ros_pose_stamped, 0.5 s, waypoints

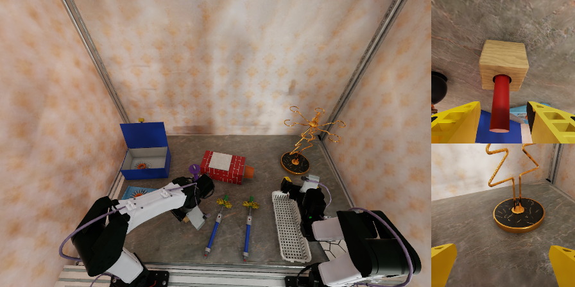R 368 -316 109, 96 -12 -25, -16 -98 -13, 93. L 245 177 83, 26 28 -93, -78 62 -3, 46. Camera -86 24 823, 69 3 -72, 4 -100 -1
right_pose: {position: {x: 0.3680, y: -0.3164, z: 0.1086}, orientation: {x: -0.783, y: 0.104, z: -0.614, w: 0.003}}
right_gripper: {position: 0.0930}
left_pose: {position: {x: 0.2450, y: 0.1775, z: 0.0830}, orientation: {x: -0.427, y: 0.883, z: 0.069, w: 0.180}}
left_gripper: {position: 0.0462}

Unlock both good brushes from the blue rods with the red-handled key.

right_pose: {position: {x: 0.3681, y: -0.3166, z: 0.1089}, orientation: {x: -0.782, y: 0.104, z: -0.614, w: 0.003}}
left_pose: {position: {x: 0.2489, y: 0.1758, z: 0.0758}, orientation: {x: -0.425, y: 0.885, z: 0.080, w: 0.173}}
left_gripper: {position: 0.0454}
